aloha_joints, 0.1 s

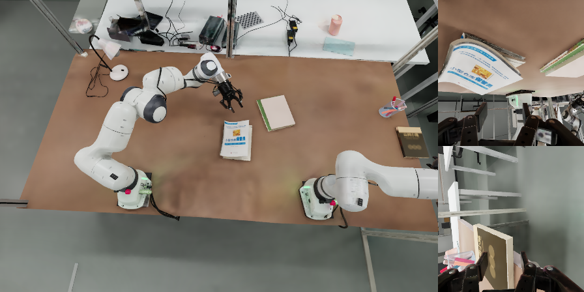R joints -97 58 11 -77 54 118 -36, 207 -1234 40, 82 2 -57, -57 -1 -82, 52. L joints -28 62 -13 -60 -46 97 -55, 447 -60 142, -67 -56 -50, 61 -79 7, 56. Camera -179 16 1190, 34 2 -94, 5 -100 0
[-0.493, 1.076, -0.229, -1.052, -0.802, 1.692, -0.964, 0.64, -1.691, 1.018, 0.186, -1.352, 0.949, 2.059, -0.628, 0.60]

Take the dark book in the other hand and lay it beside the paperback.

[-0.493, 1.076, -0.229, -1.052, -0.802, 1.692, -0.964, 0.63, -1.677, 1.037, 0.198, -1.347, 0.953, 2.083, -0.630, 0.60]
